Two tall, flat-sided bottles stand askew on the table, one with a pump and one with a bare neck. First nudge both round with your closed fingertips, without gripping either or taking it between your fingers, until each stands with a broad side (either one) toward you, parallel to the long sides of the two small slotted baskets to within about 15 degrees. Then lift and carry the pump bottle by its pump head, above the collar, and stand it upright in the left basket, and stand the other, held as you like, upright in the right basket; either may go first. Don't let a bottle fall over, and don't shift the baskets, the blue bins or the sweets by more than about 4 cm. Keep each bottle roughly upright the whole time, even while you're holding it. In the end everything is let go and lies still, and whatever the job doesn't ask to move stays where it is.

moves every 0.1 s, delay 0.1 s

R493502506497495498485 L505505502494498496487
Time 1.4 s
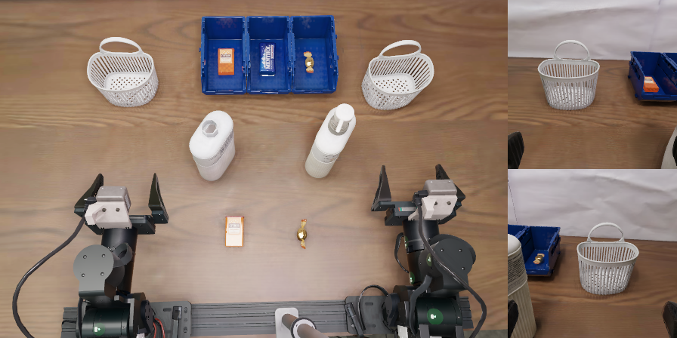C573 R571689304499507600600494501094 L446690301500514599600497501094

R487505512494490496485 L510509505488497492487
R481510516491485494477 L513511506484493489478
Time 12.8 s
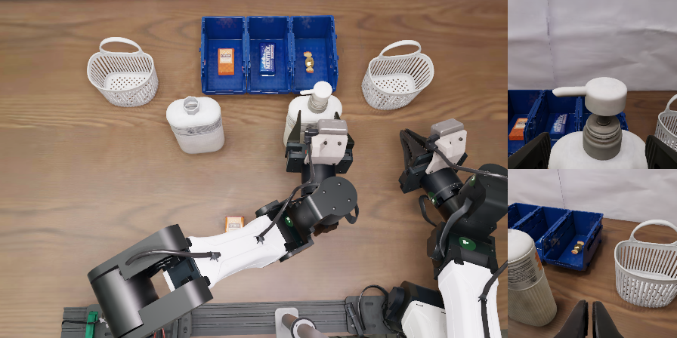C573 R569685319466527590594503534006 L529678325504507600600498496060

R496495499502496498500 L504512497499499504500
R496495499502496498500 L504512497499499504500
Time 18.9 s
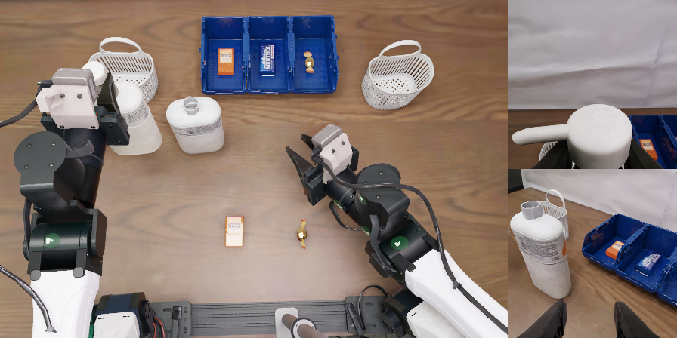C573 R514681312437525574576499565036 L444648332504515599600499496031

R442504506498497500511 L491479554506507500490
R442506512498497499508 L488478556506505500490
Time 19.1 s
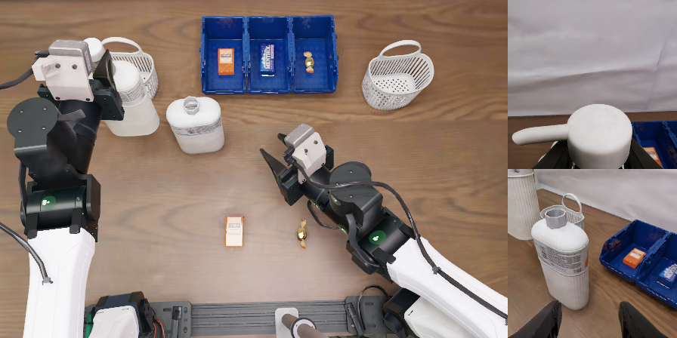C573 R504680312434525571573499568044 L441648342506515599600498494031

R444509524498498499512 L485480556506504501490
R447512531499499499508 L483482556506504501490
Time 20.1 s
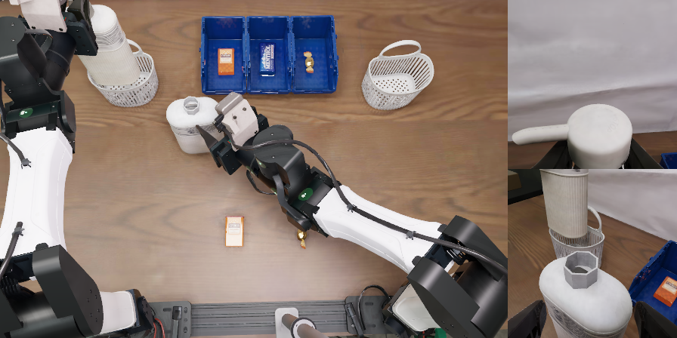C573 R482683325433526570572499570059 L430650366510514599600497491031

R496507499 L503482499505501501490
R497503499 L502489499
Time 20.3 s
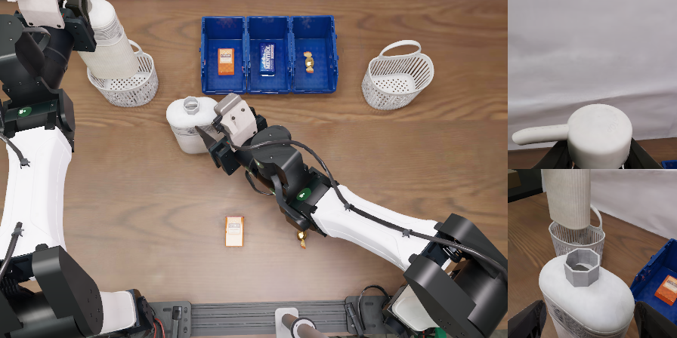C573 R482685325433527569572499570059 L430647366510511599599498490031

L502493498
L502494498
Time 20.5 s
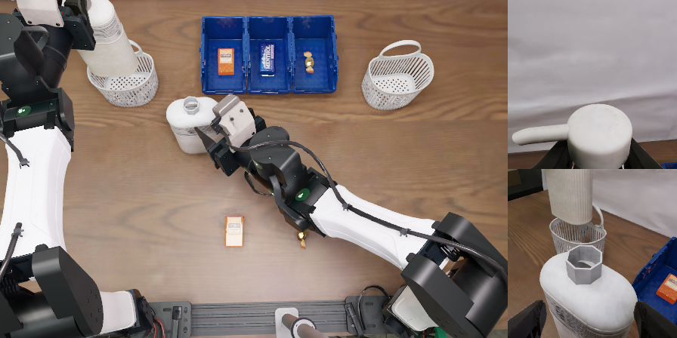C573 R481685325433527569572499570059 L431647366510511599599498490031

L501495498
L501495498
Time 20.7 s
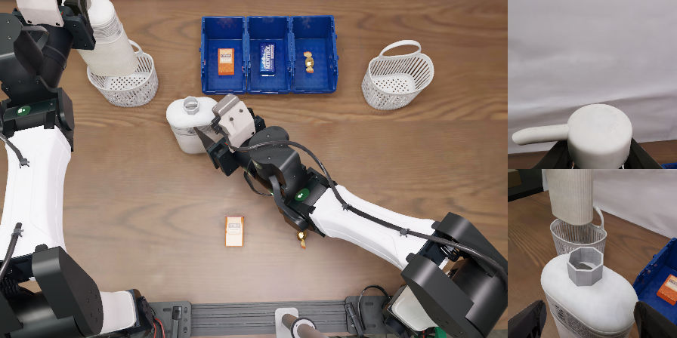C573 R481685325433527569572499570059 L431647366510511599599498490031

L501495498
L501496498
L500496498
L500496498
L500497499
hold
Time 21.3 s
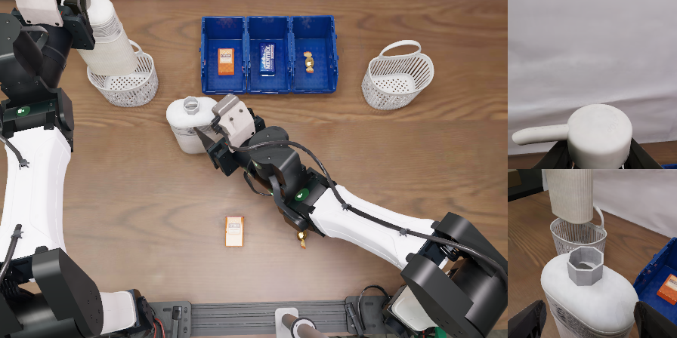C573 R481685325433527569572499570059 L431646366510510599599499490031

hold
hold
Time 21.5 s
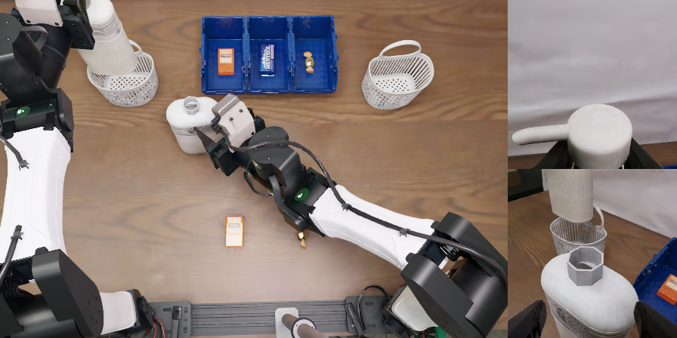C573 R481685325433527569572499570059 L431646366510510599599499490031

hold
R494501506 L499512502498500500490
R487501512 L500524503497499500490
R482502517500501500500 L500540504496499500490
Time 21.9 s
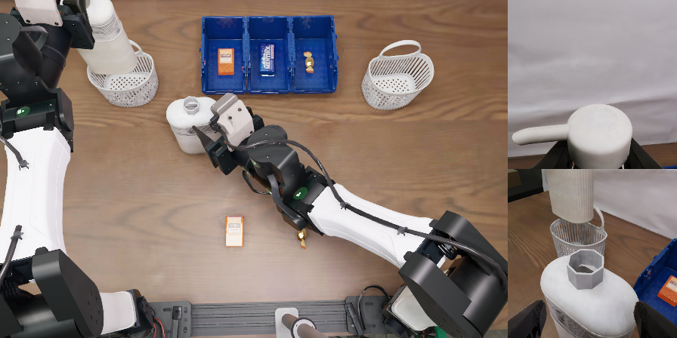C573 R479685327433526569572499570059 L431644366510507599599500490031

R480502518 L499559504494499500490
R482502517 L499573504492499499490
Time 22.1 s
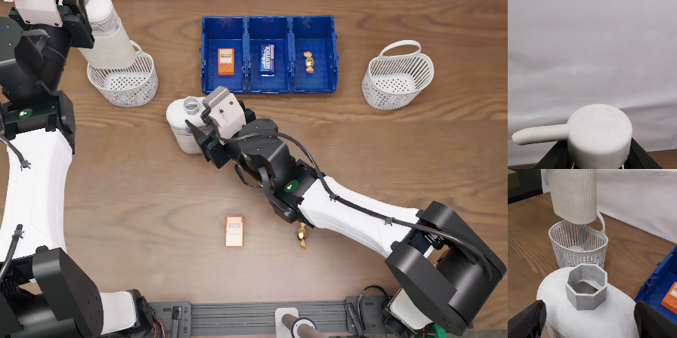C573 R475685330433526570572499569059 L431646366510504599599501490031

R484502516499502500500 L499578505491499499490
R491504510 L499568505490499498490
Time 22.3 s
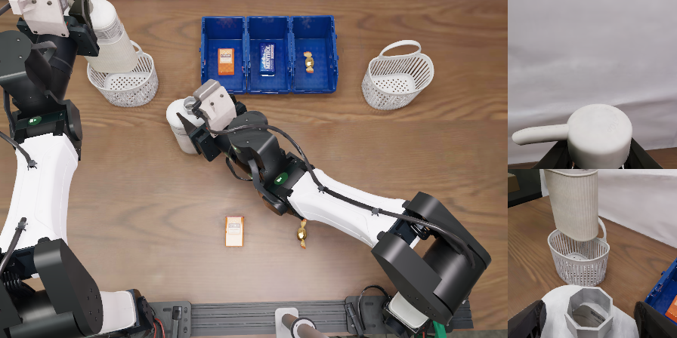C573 R472684333433525570572499569059 L431653366510503599599501490031

R497505504 L500562504490499498490
R501505501 L500554503493500499490
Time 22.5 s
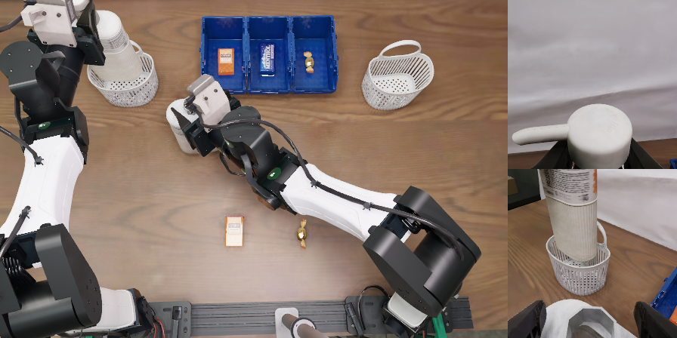C573 R471684334434525571573500569059 L431659366510505599599500490031

R501505500 L501553502493500499490
R501505500 L501556502492500498490
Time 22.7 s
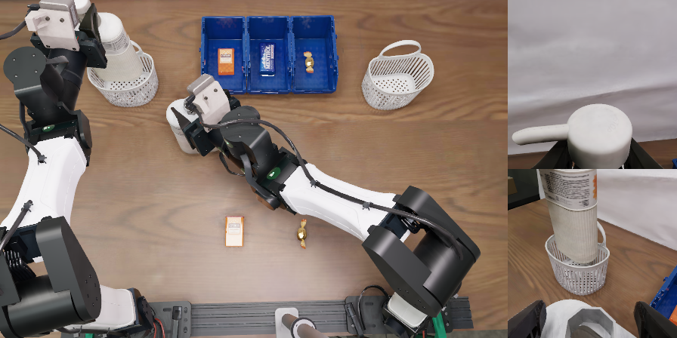C573 R471684334434525571573500568059 L430661367510503599599501490031

R501505500 L500553502491499498490
R501504500 L500548501492499498490
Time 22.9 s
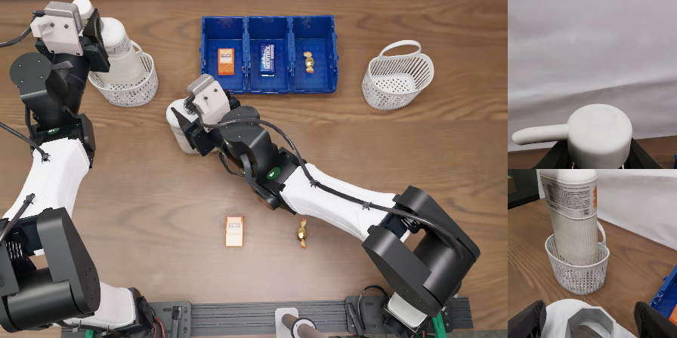C573 R471685334434526571573500568059 L430665367510504599599501490031

R501502500 L500545501492499498490
L501543500492499498490
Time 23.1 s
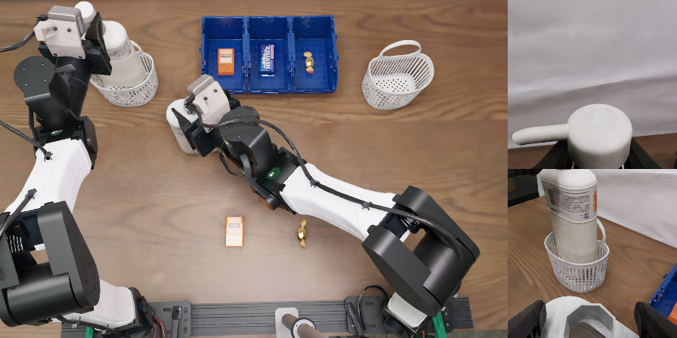C573 R471685334434526571573500568059 L430667367510503599599501490031

L501544500492499498490
L501544500492499498490
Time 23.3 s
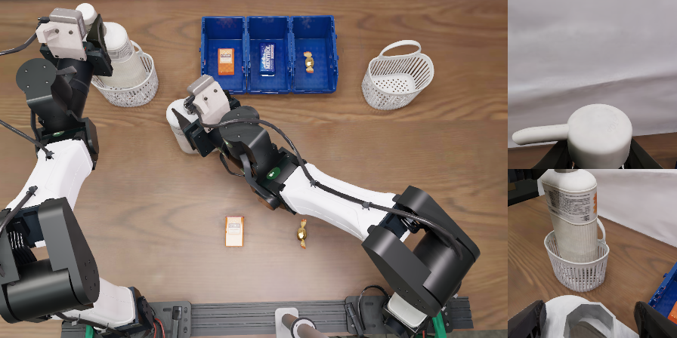C573 R471685334434526571573500568059 L430668367510503599599501490031

L501542500492500498490
L502540500491500498490
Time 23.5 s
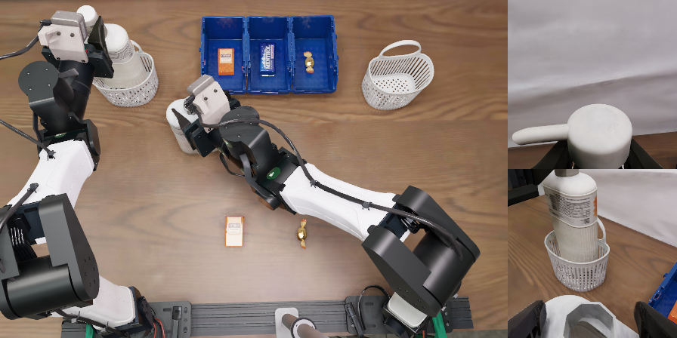C573 R471685334434526571573500568059 L430670367510503599599501490031

L502536499492500498490
L501534499492499498490
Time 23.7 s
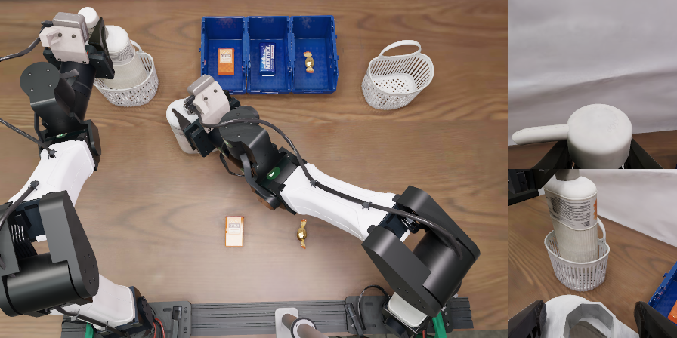C573 R471685334434526571573500568059 L430670367510503599599501490031

L501534499492499498490
L501534499492499498490
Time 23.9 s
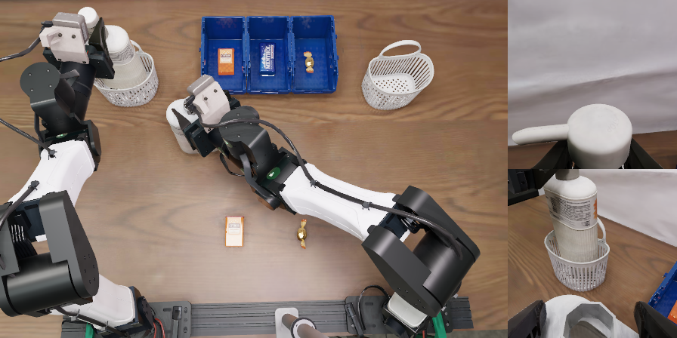C573 R471685334434526571573500568059 L430671367510504599599501490031

L501529500493499498490
L502516500496500499490
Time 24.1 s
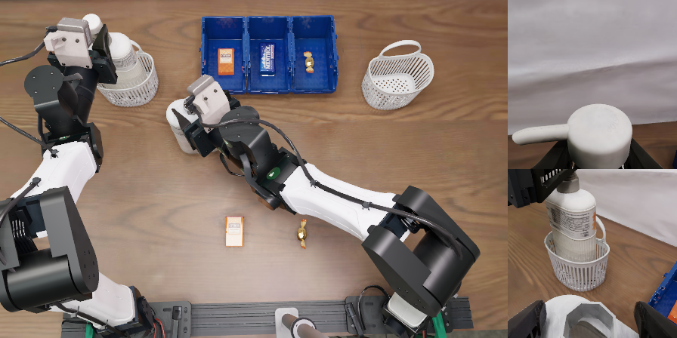C573 R471685334434526571573500568059 L431677367510508599599499490031

L500505500
L500503500
